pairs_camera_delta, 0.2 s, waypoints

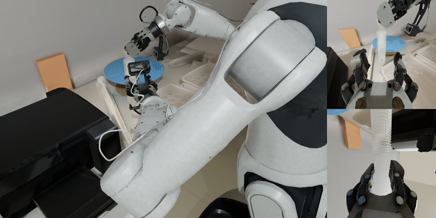R -140 -229 953, -80 60 6, 35 55 -75, 41. L -98 -106 902, -35 -57 74, 94 -21 28, 71. Camera 664, 0 -80 -59

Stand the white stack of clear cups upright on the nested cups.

R: position x=+0 y=+5 z=+5 rotation rx=+0.0 ry=+0.1 rz=+0.1 grip=-7 | L: rotation rx=-0.1 ry=+0.0 rz=+0.0 grip=+1
